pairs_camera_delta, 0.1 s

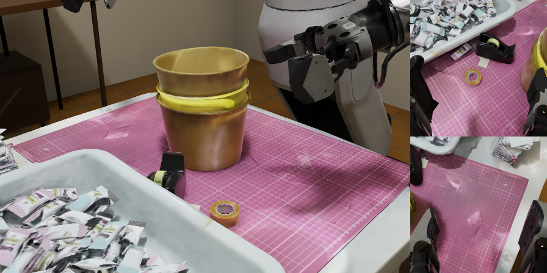R -216 -238 837, -25 89 -37, -92 -10 37, 87. L 96 -86 604, -91 41 6, -16 -48 86, 98. Camera 416, -1 -89 -45

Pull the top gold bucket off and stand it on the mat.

R: position x=+22 y=+10 z=-16 rotation rx=+0.9 ry=-3.3 rz=-3.4 grip=-14 | L: position x=+3 y=+1 z=+21 rotation rx=-0.3 ry=+1.9 rz=+4.9 grip=-9
